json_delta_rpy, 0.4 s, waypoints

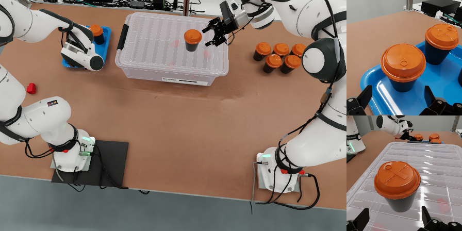R 563 -102 240, -17 80 -58, 98 20 -1, 89. L 507 634 81, 51 66 -55, 79 -61 0, 89. Camera -202 -2 1038, 37 2 -93, 9 -100 1

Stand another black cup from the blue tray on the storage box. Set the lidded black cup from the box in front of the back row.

{"right": {"position": {"x": -0.5, "y": 21.3, "z": -6.0}, "rotation": {"roll": -0.1, "pitch": -0.5, "yaw": -0.7}, "grip": 1.00}, "left": {"position": {"x": 19.5, "y": 15.2, "z": -19.4}, "rotation": {"roll": -0.9, "pitch": 1.1, "yaw": -0.1}, "grip": 1.00}}
